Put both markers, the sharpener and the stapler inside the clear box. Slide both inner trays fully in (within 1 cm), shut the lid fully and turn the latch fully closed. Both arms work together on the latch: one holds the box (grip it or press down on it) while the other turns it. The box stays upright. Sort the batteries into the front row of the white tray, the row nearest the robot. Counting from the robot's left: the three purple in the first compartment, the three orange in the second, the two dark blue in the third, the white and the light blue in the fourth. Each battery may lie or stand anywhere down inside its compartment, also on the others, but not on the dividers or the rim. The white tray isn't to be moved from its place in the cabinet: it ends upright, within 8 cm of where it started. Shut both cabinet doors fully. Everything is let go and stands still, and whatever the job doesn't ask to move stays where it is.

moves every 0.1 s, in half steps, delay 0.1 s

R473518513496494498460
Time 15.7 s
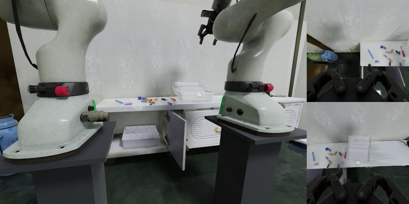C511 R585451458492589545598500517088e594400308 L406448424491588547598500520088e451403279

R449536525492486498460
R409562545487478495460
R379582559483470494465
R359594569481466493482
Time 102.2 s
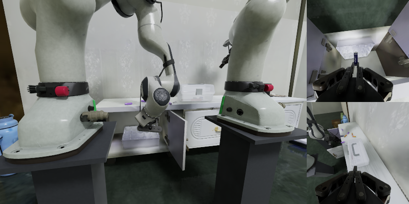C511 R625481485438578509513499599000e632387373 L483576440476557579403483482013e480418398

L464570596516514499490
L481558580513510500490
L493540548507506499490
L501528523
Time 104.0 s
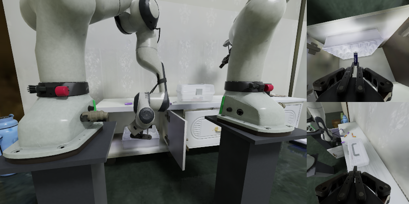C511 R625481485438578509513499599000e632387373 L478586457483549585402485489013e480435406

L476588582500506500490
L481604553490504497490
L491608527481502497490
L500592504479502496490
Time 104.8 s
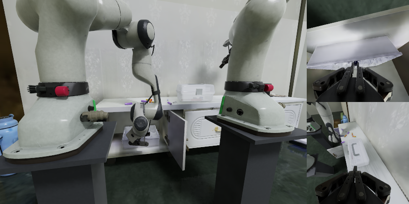C511 R625481485439578509513499599000e631387373 L475608466488558580401488493013e475450412

L501514498490502502490
L500508500494502503490
L501506498495502504490
L501506498495502504490
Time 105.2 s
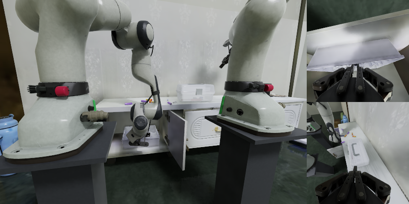C511 R625481485439578509513499599000e631387373 L475609466488560579401489493013e475450412

L501506498495502504490
L501504498
hold
hold
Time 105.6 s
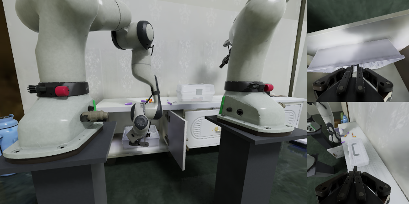C511 R625481485439578509513499599000e631387373 L476610466488561578401487495013e475450412

hold
hold
hold
hold
L498500499500500500514
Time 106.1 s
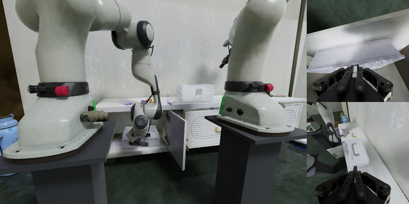C511 R625481485439578509513499599000e631387373 L476610466488562578401487495013e475450412

L498500499500500500506
L500498500500500500506
hold
L503468486499496497500
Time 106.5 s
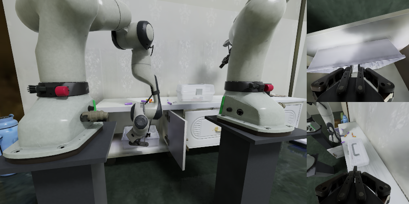C511 R625481485439578509513499599000e631387373 L476610466488562578401487495019e475449412

L508436472499494497500
L520396440498484490500
L532360411498476486500
L544336388498466479500
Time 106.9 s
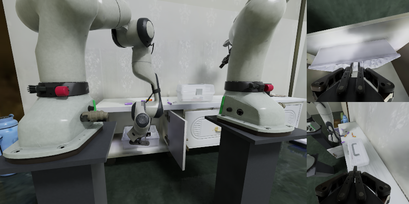C511 R625481485439578509513499599000e631387373 L477604461484563576401489489019e475443410

L546324375499460475500
L545322374501452471500
L541324377503448468500
L539332394504444466500
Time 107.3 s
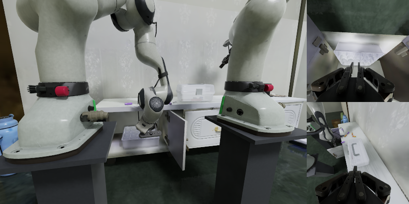C511 R625481485439578509513499599000e631387373 L488585442475569568406501465019e476423403

L536338408503442463500
L531350431503440463500
L529360448502438461500e448374417
L525370465502436461500
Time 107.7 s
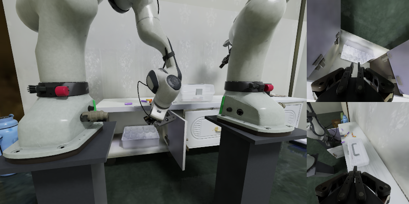C511 R625481485439578509513499599000e631387373 L497566429468574559423516438019e473406394

L523378478502436461500
L522386489501436462500
L521392495501436462500
L520400506502434465500
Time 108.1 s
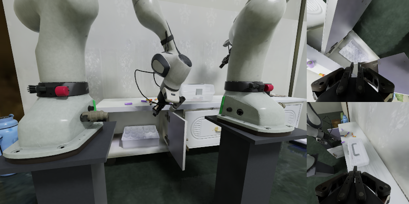C511 R625481485439578509513499599000e631387373 L505551426466582546452527416019e467394385

L521406515504434466500
L525414526504434466500
L527420534506434467500
L526428545505432469500
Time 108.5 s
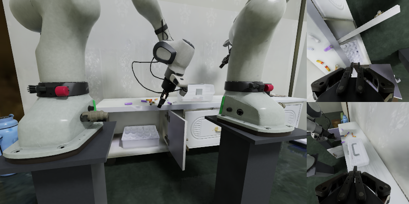C511 R625481485439578509513499599000e631387373 L511539428468588534488532406019e462388380

L527434552504432471500
L527442561504432471500
L526450567502432470500
L522458575501430471500
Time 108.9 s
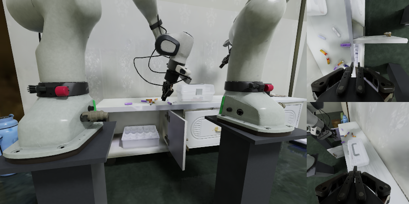C511 R625481485439578509513499599000e631387373 L517531437473593524526531408019e459387379

L521464581500430473500
L522474588500430473500
L524486593498428474500
L523498600495428475500
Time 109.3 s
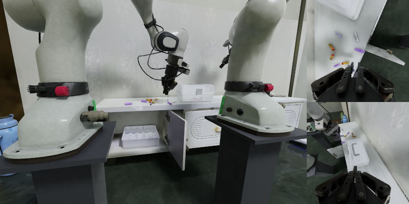C511 R625481485439578509513499599000e631387373 L521525449481597517560525424019e457388383

L525506605492428476500
L524514611490428477500
L523516613489428478500
L517520606488432480500
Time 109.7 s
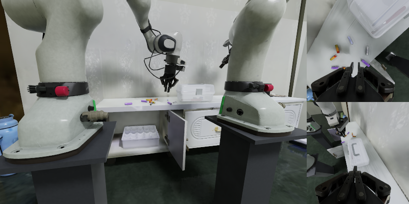C511 R625481485439578509513499599000e631387373 L525524465491599509585512449019e457394391

L517522597486438484500
L512526581486448488500e514564557
L512528569487454491500e515562549
L507532551489466494500
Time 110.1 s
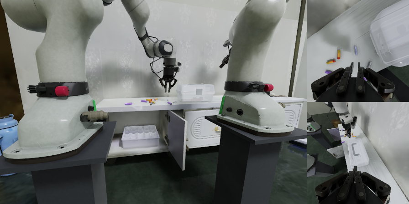C511 R625481485439578509513499599000e631387373 L527528479500600503597501474019e457403399

L508536536492472498500
L504526518493482501500
L501516507495488502500
L497504501495492504500
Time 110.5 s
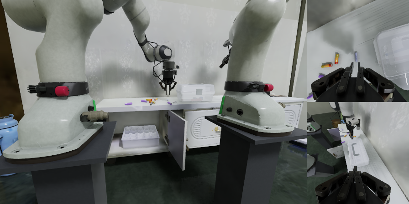C511 R625481485439578509513499599000e631387373 L529532484502600501598498483019e459408403

L496498500495494504500
L494496499495494504500
L492496498495494504500
L492498498496494503500
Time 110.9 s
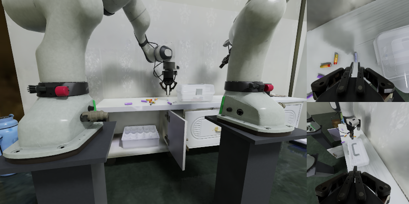C511 R625481485439578509513499599000e631387373 L529532484501600501599499484019e459409404

L494500499
hold
hold
hold
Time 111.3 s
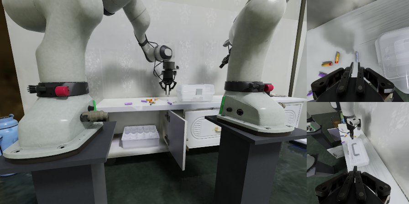C511 R625481485439578509513499599000e631387373 L528532484501600500599499486019e459409404

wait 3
L503524499500500500507
L505546498500500500507
L504558500500500500507
L505560503
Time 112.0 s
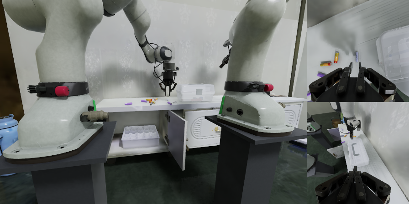C511 R625481485439578509513499599000e631387373 L528536483500600498599500487026e460411405

L504550509
L503538511
L503520513507502499500
L503508513507502499500
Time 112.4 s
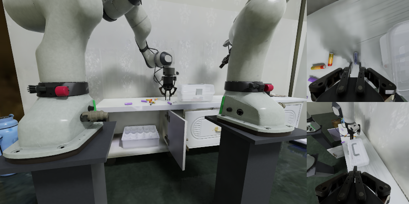C511 R625481485439578509513499599000e631387373 L529543482501600497599499487026e461415407

L501500512506502501500
L501498512506502501500
L499498511506502501500
L497500510506502501500
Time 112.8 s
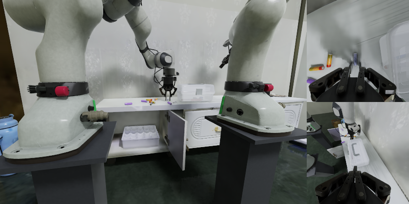C511 R625481485439578509513499599000e631387373 L529543483501600497599499487026e461415407

L497500510506502501500
L496500507
hold
hold
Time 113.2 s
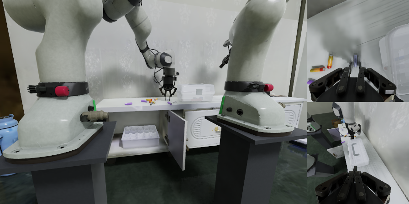C511 R625481485439578509513499599000e631387373 L529543484501600499599499486026e461415407

L497502496
L498502495
L498502495
L497502496
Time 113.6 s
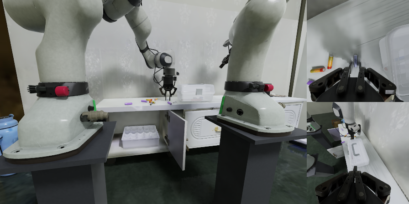C511 R625481485439578509513499599000e631387373 L529543484501600500599499486026e461415407

hold
hold
hold
hold
L498496499500500500473
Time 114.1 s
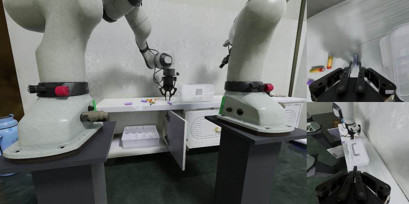C511 R625481485439578509513499599000e631387373 L529544484501600500599499486026e461415407

L498496499500500500473
L498496499500500500475
L498496499500500500490
L497464487501504503490
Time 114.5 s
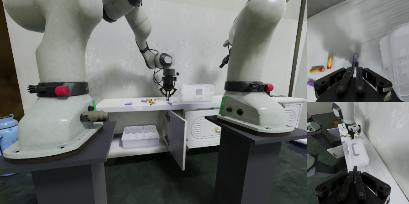C511 R625481485439578509513499599000e631387373 L529543484501600500599499486009e461413406

L497432476502510505490
L488410431506526514490
L479400388508544524490
L468416353508556533490
L458434337508564538490
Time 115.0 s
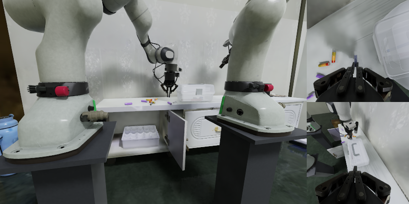C511 R625481485439578509513499599000e631387373 L529533474493600505595508471009e461405399

L452458340506566541490
L448474347506566541490
L446486364504566540490
L449492377504566540490
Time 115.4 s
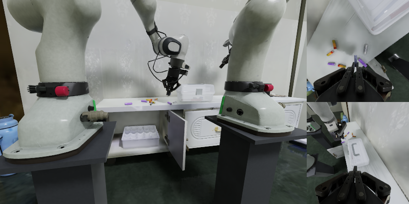C511 R625481485439578509513499599000e631387373 L524529451477596515578527443009e462393387

L448496392503566542490
L448498405505566543490
L447504419505566543490
L446510430505566543490
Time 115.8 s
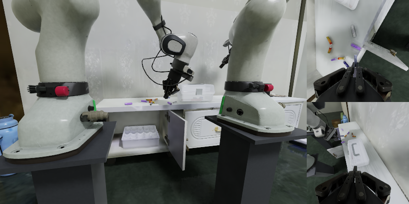C511 R625481485439578509513499599000e631387373 L517532435465590527549542424009e465389379

L444520442505566543490
L442526452504566545490
L434538462506564546490
L428550470506564546490
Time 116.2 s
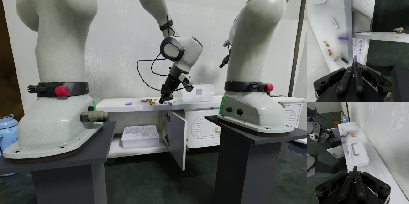C511 R625481485439578509513499599000e631387373 L508538426459580544511552415009e468389377

L423570478504562545490
L418586485504560545490
L420598497504560545490
L425606506505558543490
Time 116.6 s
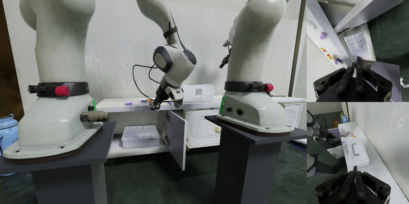C511 R625481485439578509513499599000e631387373 L495548424460570560471552420010e473394379

L443610523505558543490e582600551
L459610535507558544490e585612549
L484604557506558546490
L506600575507558547490
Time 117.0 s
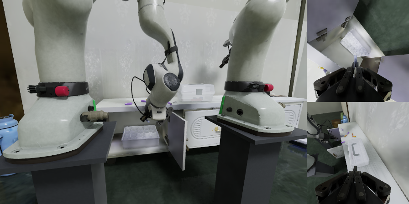C511 R625481485439578509513499599000e631387373 L485564426468561572438544435010e482406387

L524594598506558550490
L532588613505558552490
L534582626504558554490
L536576636504556554490
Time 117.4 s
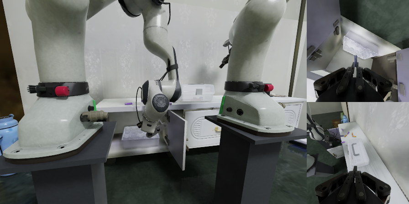C511 R625481485439578509513499599000e631387373 L487576440478554581413527458010e489420392

L524576641506556555490
L515580641506556555490
L504598623501550550490
L498614609498546544490
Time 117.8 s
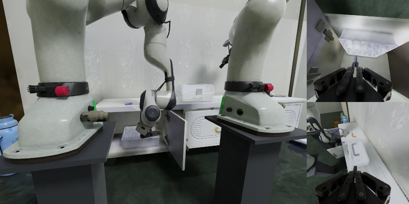C511 R625481485439578509513499599000e631387373 L488585460489549586401505485010e491433397

L504620572491534531490
L510618541485522519490
L514602516481514510490
L517584506481510506490
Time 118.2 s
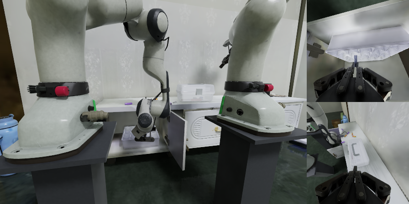C511 R625481485439578509513499599000e631387373 L487601467495554584400494498010e491445400

L512562506483506502490
L510548507487504503490
L507532508492504503490
L507522508495504504490
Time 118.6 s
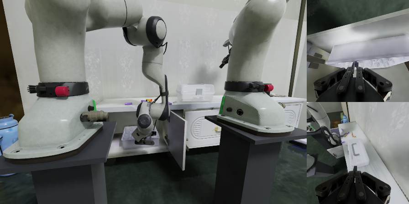C511 R625481485439578509513499599000e631387373 L488608466497561579400494500010e489449402

L507518508
L509514509
L509514509
L509514509
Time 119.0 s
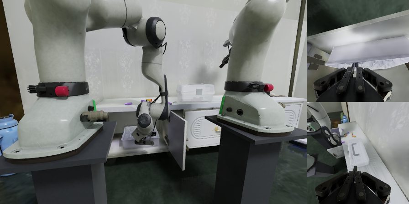C511 R625481485439578509513499599000e631387373 L488608466497562579400494501010e489450403

L507514508
L502512505
L501508503
hold
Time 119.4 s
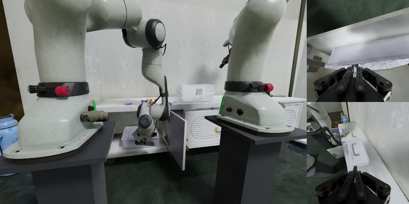C511 R625481485439578509513499599000e631387373 L489610467497562579400492502010e488451403

hold
L501496498
L501494498
L498494499
L498494499
L498494499
L498494499
L498494499
L498494499
L498494499500498500514
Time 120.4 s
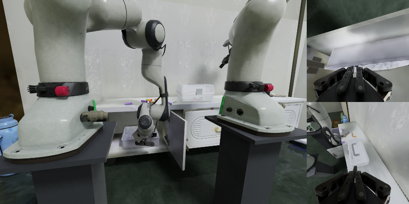C511 R625481485438578509513499599000e631387373 L489610467497562579400492502010e488452403

L498494499500498500507
L498494499500498500507
L498494499
L499462484499496497500
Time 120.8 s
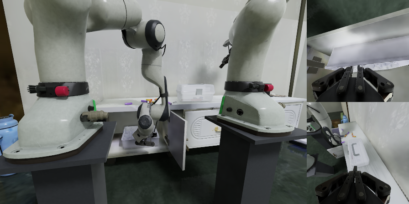C511 R625481485438578509513499599000e631387373 L489610467497562579400493502016e488451403

L498432470500492496500
L496396433497478487500
L498368404495466479500
L502352379495454470500
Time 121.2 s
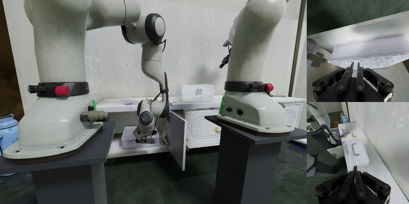C511 R625481485438578509513499599000e631387373 L489602461493564577400496494016e487441401

L504346367495446466500
L507352373496440464500
L510358386497438462500
L518366408497436462500
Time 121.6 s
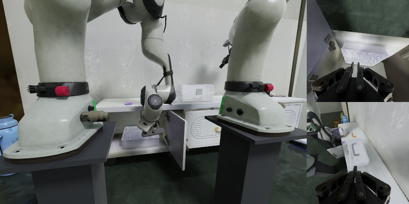C511 R625481485438578509513499599000e631387373 L491582442483569570407512465016e485420395

L524374427497436462500
L535380450497434462500
L541384465495434461500
L547390479495434461500
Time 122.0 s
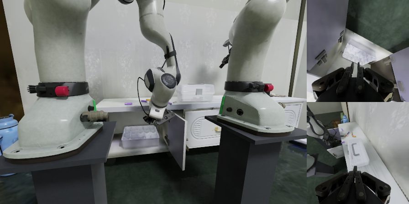C511 R625481485438578509513499599000e631387373 L497565431474575560427525437016e479403386

L551396488495432461500
L556402493496432464500
L558408496495434466500
L564416502493436465500
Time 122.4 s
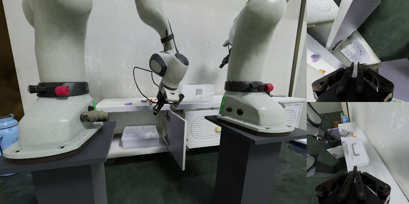C511 R625481485438578509513499599000e631387373 L505550428469582548460534415016e472393379

L570422509493436465500
L573430524492436467500
L573438533492436467500
L573448547491436466500
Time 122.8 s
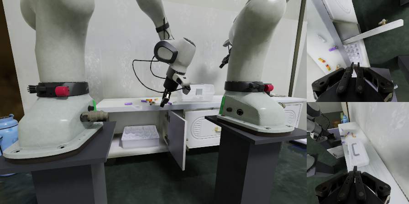C511 R625481485438578509513499599000e631387373 L515539429471589534498535406016e467388375

L570454556489436465500
L565462570486436466500
L564466580486436466500
L562474593484436465500
